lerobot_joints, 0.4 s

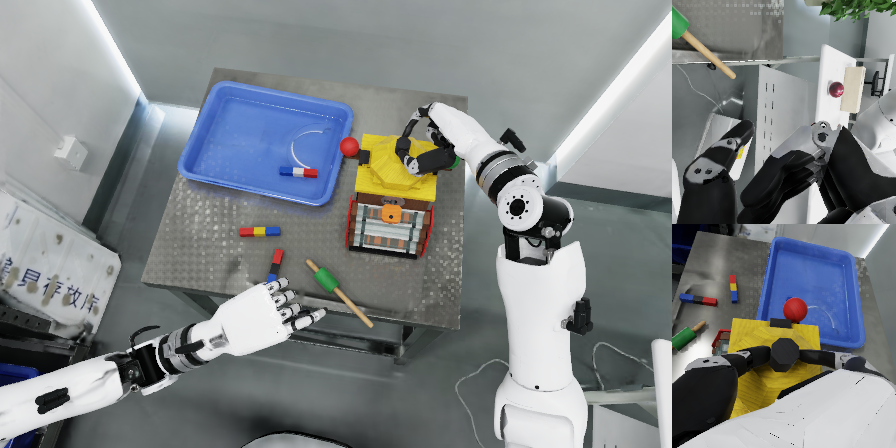R joints -67 -15 19 -75 27 25 54, 619 -68 230, 7 75 -66, 98 6 17, 22, tips -5 114 211, -5 154 203, -15 117 145, -33 120 143, -51 125 142. L joints -28 50 -51 -126 -57 5 21, 349 16 162, 11 -84 -53, 5 -53 84, 44, tips 86 93 178, 88 166 183, 74 120 126, 90 120 117, 107 125 111. Camera 220 -48 799, 40 9 -91, 21 -98 0
{"right_j1.pos": -67.1, "right_j2.pos": -15.4, "right_j3.pos": 19.3, "right_j4.pos": -75.3, "right_j5.pos": 27.0, "right_j6.pos": 24.6, "right_j7.pos": 54.2, "right_grip.pos": 21, "right_thumb_x.pos": -4.8, "right_thumb_y.pos": 114.4, "right_thumb_z.pos": 210.8, "right_index_x.pos": -5.1, "right_index_y.pos": 153.9, "right_index_z.pos": 203.2, "right_middle_x.pos": -15.4, "right_middle_y.pos": 116.8, "right_middle_z.pos": 145.3, "right_ring_x.pos": -33.1, "right_ring_y.pos": 120.0, "right_ring_z.pos": 143.2, "right_little_x.pos": -50.7, "right_little_y.pos": 124.7, "right_little_z.pos": 142.5, "left_j1.pos": -27.6, "left_j2.pos": 50.3, "left_j3.pos": -50.7, "left_j4.pos": -126.3, "left_j5.pos": -57.3, "left_j6.pos": 5.0, "left_j7.pos": 21.2, "left_grip.pos": 42, "left_thumb_x.pos": 86.4, "left_thumb_y.pos": 92.9, "left_thumb_z.pos": 177.6, "left_index_x.pos": 88.4, "left_index_y.pos": 165.8, "left_index_z.pos": 183.0, "left_middle_x.pos": 74.2, "left_middle_y.pos": 119.9, "left_middle_z.pos": 126.0, "left_ring_x.pos": 89.7, "left_ring_y.pos": 120.5, "left_ring_z.pos": 117.1, "left_little_x.pos": 107.4, "left_little_y.pos": 124.6, "left_little_z.pos": 110.7}

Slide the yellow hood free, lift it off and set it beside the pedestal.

{"right_j1.pos": -66.1, "right_j2.pos": -15.8, "right_j3.pos": 19.1, "right_j4.pos": -77.5, "right_j5.pos": 27.2, "right_j6.pos": 25.6, "right_j7.pos": 54.7, "right_grip.pos": 0, "right_thumb_x.pos": -4.8, "right_thumb_y.pos": 114.4, "right_thumb_z.pos": 210.8, "right_index_x.pos": -5.1, "right_index_y.pos": 153.9, "right_index_z.pos": 203.2, "right_middle_x.pos": -15.4, "right_middle_y.pos": 116.8, "right_middle_z.pos": 145.3, "right_ring_x.pos": -33.1, "right_ring_y.pos": 120.0, "right_ring_z.pos": 143.2, "right_little_x.pos": -50.7, "right_little_y.pos": 124.7, "right_little_z.pos": 142.5, "left_j1.pos": -27.6, "left_j2.pos": 50.3, "left_j3.pos": -50.7, "left_j4.pos": -126.3, "left_j5.pos": -57.3, "left_j6.pos": 5.0, "left_j7.pos": 21.2, "left_grip.pos": 45, "left_thumb_x.pos": 86.4, "left_thumb_y.pos": 92.9, "left_thumb_z.pos": 177.6, "left_index_x.pos": 88.4, "left_index_y.pos": 165.8, "left_index_z.pos": 183.0, "left_middle_x.pos": 74.2, "left_middle_y.pos": 119.9, "left_middle_z.pos": 126.0, "left_ring_x.pos": 89.7, "left_ring_y.pos": 120.5, "left_ring_z.pos": 117.1, "left_little_x.pos": 107.3, "left_little_y.pos": 124.6, "left_little_z.pos": 110.7}
